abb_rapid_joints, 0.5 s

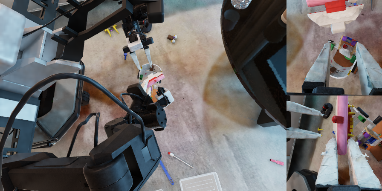R joints 32 93 -31 -56 25 0, 310 -49 351, 26 84 -48, 48 -55 -69, 13. L joints -45 93 -33 -53 0 63, 300 41 350, 34 -68 -65, -94 -26 -21, 38. Camera 298 -308 987, 0 33 -94, 100 0 0
T_ROB_R: MoveAbsJ [31.9,92.8,-31.0,-56.0,25.2,-0.4], vmax, fine, tool0;
T_ROB_R: g_MoveTo 12.9;
T_ROB_L: MoveAbsJ [-44.6,92.5,-32.8,-53.1,0.0,62.7], vmax, fine, tool0;
T_ROB_L: g_MoveTo 38.1;

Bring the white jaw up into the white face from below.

T_ROB_R: MoveAbsJ [28.1,85.2,-30.0,-43.4,28.7,-35.4], vmax, fine, tool0;
T_ROB_R: g_MoveTo 0.0;
T_ROB_L: MoveAbsJ [-39.3,90.5,-60.5,-1.9,-11.1,82.6], vmax, fine, tool0;
T_ROB_L: g_MoveTo 38.2;
